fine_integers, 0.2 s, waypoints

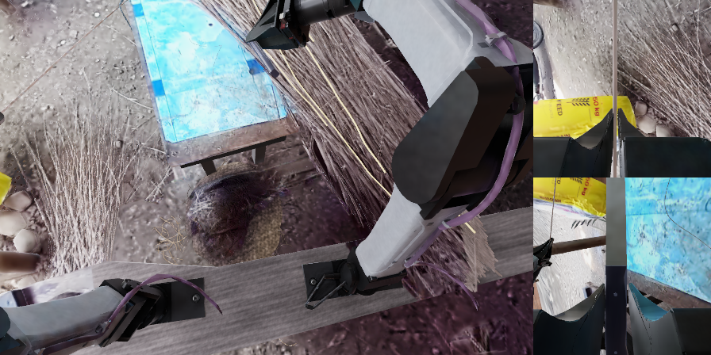R 450 -44 171, 36 75 -55, 6 -60 -79, 21. L 325 486 90, 81 3 -58, -44 -62 -65, 3. Camera 63 6 532, 30 -10 -95, -12 -99 6
45025,-4410,17134,-21786,1361,-4448,2086,32484,48649,9006,-22295,10625,-11205,275

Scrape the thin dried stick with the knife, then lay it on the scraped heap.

44624,-4339,15471,-23132,-107,-5941,0,32070,52768,8318,-24299,8479,-10726,0
